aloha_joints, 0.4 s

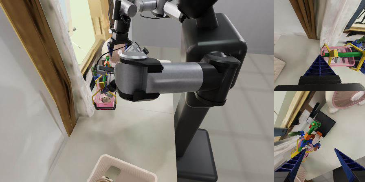R joints -76 -72 51 -101 -88 84 3, 437 -223 272, 25 6 -97, -68 -70 -22, 103. L joints -100 47 -92 -118 48 84 -26, 458 83 233, 69 11 -71, 17 -99 1, 0. Camera 215 637 828, 8 -70 -71, -99 -12 1
[-1.752, 0.814, -1.607, -2.058, 0.834, 1.469, -0.455, 0.00, -1.329, -1.250, 0.893, -1.758, -1.530, 1.469, 0.059, 0.99]

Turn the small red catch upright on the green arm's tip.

[-1.797, 0.874, -1.568, -2.158, 0.886, 1.516, -0.466, 0.00, -1.329, -1.250, 0.893, -1.758, -1.530, 1.469, 0.059, 1.00]
